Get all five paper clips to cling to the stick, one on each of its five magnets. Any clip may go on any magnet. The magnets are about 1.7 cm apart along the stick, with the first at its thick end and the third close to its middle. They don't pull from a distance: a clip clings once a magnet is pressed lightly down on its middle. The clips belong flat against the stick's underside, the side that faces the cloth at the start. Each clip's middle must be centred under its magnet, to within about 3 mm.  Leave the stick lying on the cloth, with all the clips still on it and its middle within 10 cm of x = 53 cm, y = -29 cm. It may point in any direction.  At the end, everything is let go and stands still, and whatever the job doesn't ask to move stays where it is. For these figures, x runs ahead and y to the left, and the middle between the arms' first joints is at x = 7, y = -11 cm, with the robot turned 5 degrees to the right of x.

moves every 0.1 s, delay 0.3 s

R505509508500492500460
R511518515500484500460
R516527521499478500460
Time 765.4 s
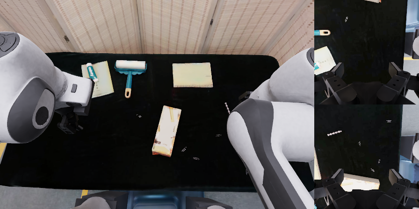C567 R563642289499600500493500400085e558560170 L439641297502600502495502400085e432560177

R518535525498475499461
R518540527497474499477
R516542527497473499485
R516541527497473499500
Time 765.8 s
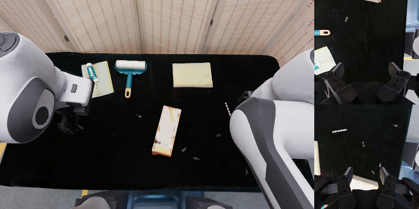C567 R567645293499600503512503401044e559558174 L439641297502600502495502400085e432560177

R516539527497473498500
R516537527498473498500
R516537527498473498500
R516537527498473498500
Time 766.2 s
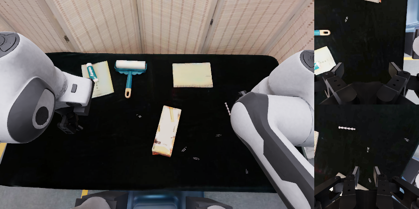C567 R571656300499600502538502408029e562555186 L439641297502600502495502400085e432560177

R517538527498473498500
R517539527498473498500
R517540526497473498500
R516541526497474498500
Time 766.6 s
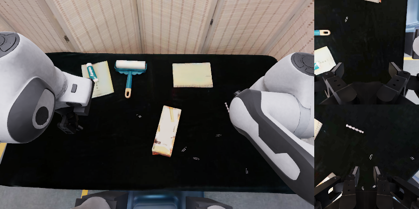C567 R576666306498600502562503421029e564552198 L439641297502600502495502400085e432560177

R515542525498474499500
R513543525498474499500
R512543524498474500500
R511544523498474500500
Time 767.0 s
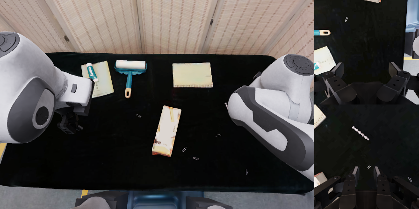C567 R581676312500600502581501442029e564552211 L439641297502600502495502400085e432560177

R511544523498474500500
R511545522498474499500
R511546521499475499500
R508535516499482499500
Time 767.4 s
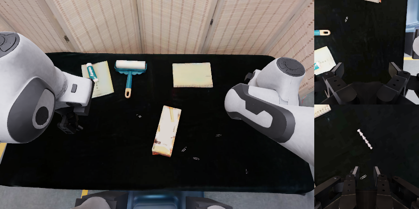C567 R584687317499600501594501466029e564554225 L439641297502600502495502400085e432560177

R507534514499484500500
R506530513499485500500
R505528512499485500500
R505523510499489500500
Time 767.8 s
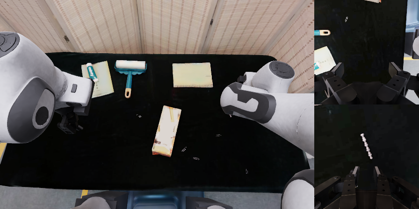C567 R587697321500600500599500488029e562557237 L439641297502600502495502400085e432560177

R504522509499490501500
R504521508500490501500
R503520508500490501500
R503519507500491501500
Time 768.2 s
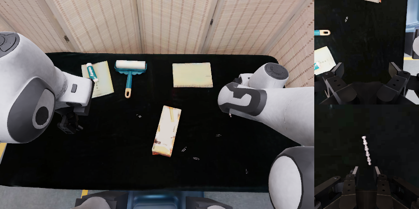C567 R588702323501600500600499502029e562560243 L439641297502600502495502400085e432560177

R503519506500492501500
R502516506500493501500
R502516506500493501500
R502516506500492501500
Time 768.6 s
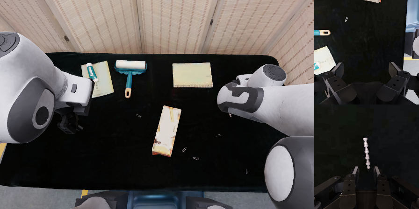C567 R588705324501600500599499512029e562562246 L439641297502600502495502400085e432560177

R501514505500494501500
R501512505500496501500
R501510504
R501509504
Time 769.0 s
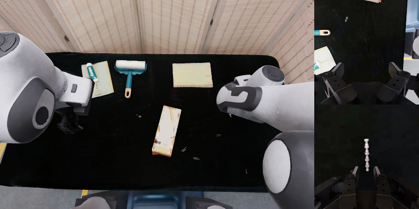C567 R589707325501600500598499520029e563563248 L439641297502600502495502400085e432560177

R501508504
R501508504
R501508503
R501506502
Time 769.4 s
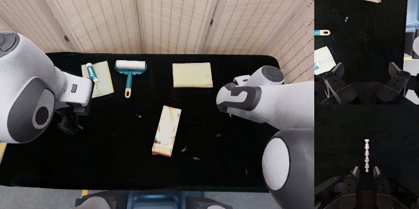C567 R589708325500600500598500521029e563563249 L439641297502600502495502400085e432560177

R500504501
hold
hold
R499497500
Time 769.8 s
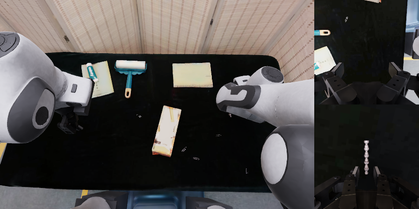C567 R589710326500600500598500521029e564564250 L439641297502600502495502400085e432560177

R500497500
R500498499
R500498499
R500498498
R500498498
R500498498
R499498498
R500503499
R500507500
R500509500
R500512500
R499515499
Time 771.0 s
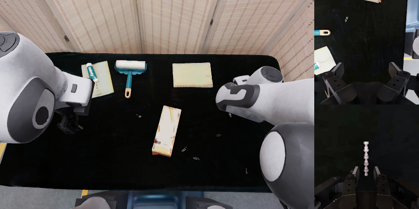C567 R589711326500600500598500521029e564565251 L439641297502600502495502400085e432560177

R500516499
R500517499
R500516499
R500513500
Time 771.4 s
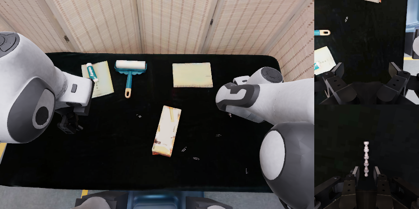C567 R589712326499600500598501521029e564565252 L439641297502600502495502400085e432560177

R500511500
R500509501
R500508501
R500507501
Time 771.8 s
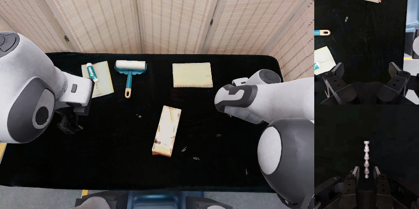C567 R589714326499600500598501521029e564566253 L439641297502600502495502400085e432560177

R500507501
R500507501
R500507501
R500506501
R501505501
R501503501
hold
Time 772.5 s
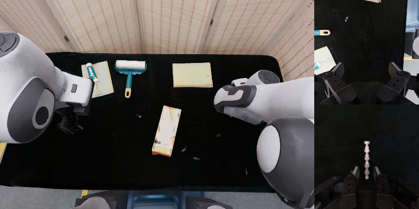C567 R589716326500600500598500521029e564567254 L439641297502600502495502400085e432560177

R500499502
R500498502
R500498501
hold
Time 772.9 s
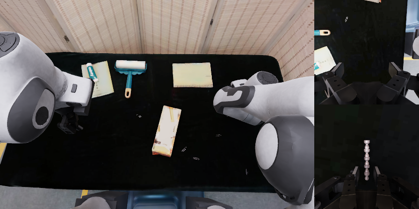C567 R589717326500600500598500521029e564568255 L439641297502600502495502400085e432560177

hold
hold
hold
R500499499499500500471
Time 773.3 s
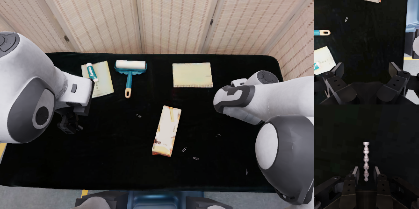C567 R589716326500600501598500521029e564568255 L439641297502600502495502400085e432560177

R500499499499500500471
R500499499499500500472
R500499499499500500488
R500500499499500500490
R500500499499500500490
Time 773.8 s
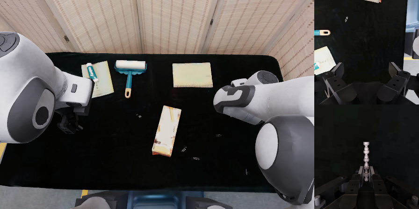C567 R589716326500600500598500521010e564568255 L439641297502600502495502400085e432560177

R500500499500500500490
hold
hold
hold
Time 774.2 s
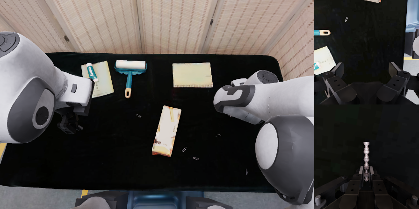C567 R589716326499600500598501521010e564567255 L439641297502600502495502400085e432560177

hold
R500487499
R500475499
R494465490
R488457480500501499490
R479460467500503499490
R471468456500503499490
R467476449
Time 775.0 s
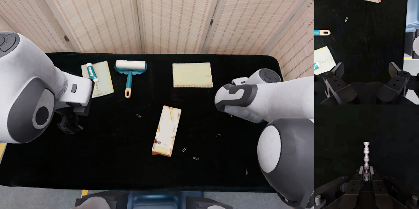C567 R589712326499600499598501522010e564565251 L439641297502600502495502400085e432560177

R473483457501502500490
R476487460502503500490
R480490466503503499490
R481492469503503498490
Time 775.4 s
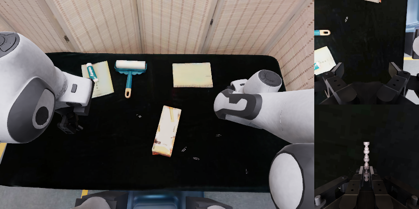C567 R582706315499600498598501520010e563560241 L439641297502600502495502400085e432560177

R482492472503502499490
R486492480503501499490
R488492483503501499490
R489492486503502499490
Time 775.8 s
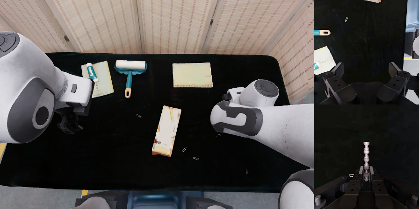C567 R577705307499600497598501518010e562557235 L439641297502600502495502400085e432560177

R489493487503502499490
R488493487503502499490
R488493487503502499490
R489493489503502499490
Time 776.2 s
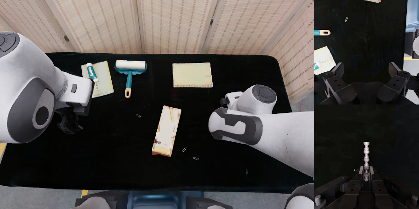C567 R575705303499600497598501517010e562556232 L439641297502600502495502400085e432560177

R490493489503502500490
R490493490503502500490
R491493492503501500490
R491493494504501500490
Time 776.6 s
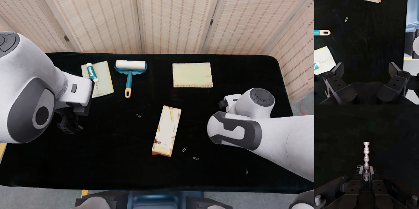C567 R574706301500600497599501516010e562555230 L439641297502600502495502400085e432560177

R492492496504501500490
R492492496503501500490
R492492496503501500490
R492492496503501500490
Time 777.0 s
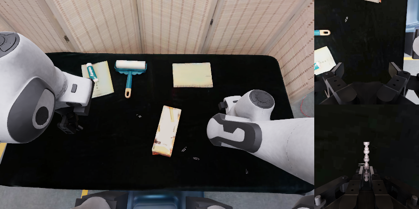C567 R574706300500600497599501516010e562555230 L439641297502600502495502400085e432560177

R493493496503501499490
R496495497
R499497498
hold
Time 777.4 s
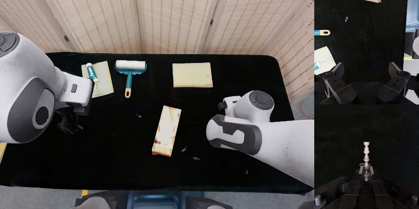C567 R572705299500600499599500515010e562554228 L439641297502600502495502400085e432560177

R503501501
R503502501
R501502502
R501502502
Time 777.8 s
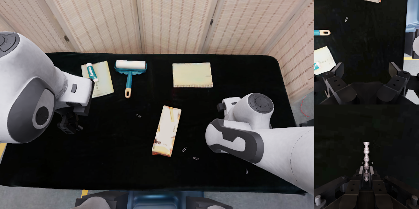C567 R571703298500600500599500515010e562554225 L439641297502600502495502400085e432560177

R500502502
R500502502
R500502502
R501502502
R500509508
R500515514
R500515514
R500520512
R500523509
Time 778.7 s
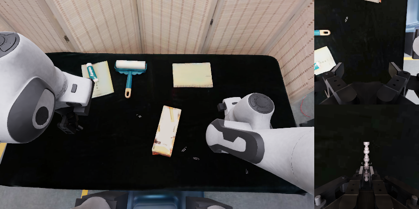C567 R571703299500600501599499515010e562554226 L439641297502600502495502400085e432560177

R499524507
R498524505
R498519505
R499516504
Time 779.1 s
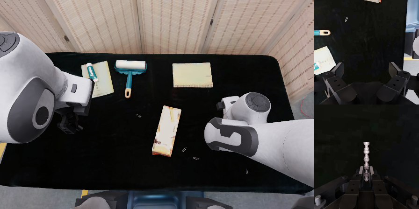C567 R572707301501600501599499514010e561555231 L439641297502600502495502400085e432560177

R499515504
R499512504
R499512503
R500512502
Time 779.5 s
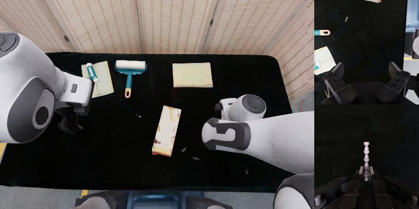C567 R572711301502600500599498514010e560557236 L439641297502600502495502400085e432560177

R500513502
R500513501
R501511502
R501509502
